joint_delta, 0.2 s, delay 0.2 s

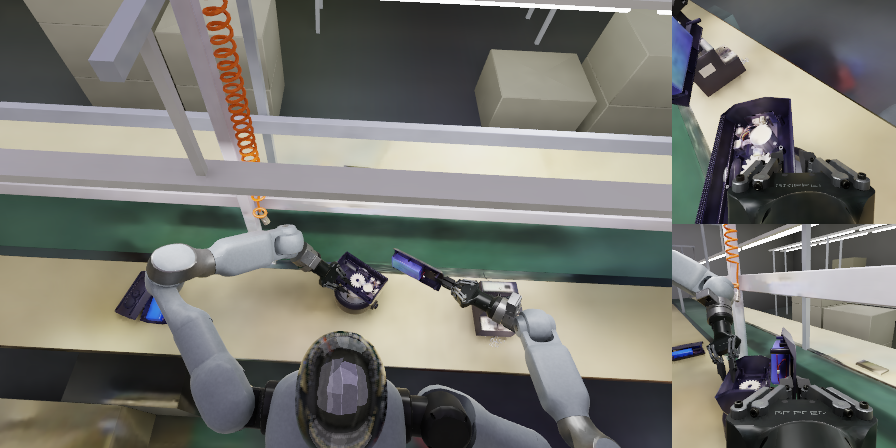R joints -120 17 66 104 66 6 -51, 415 -298 295, 55 81 -22, 82 -57 -4, 5. L joints -26 -50 89 -92 -41 -15 44, 409 -34 169, -20 -71 -68, -79 53 -32, 21. Camera -87 14 1412, 52 1 -86, 5 -100 2

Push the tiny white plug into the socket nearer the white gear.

R518432428508558525563495 L510592454418330668467492
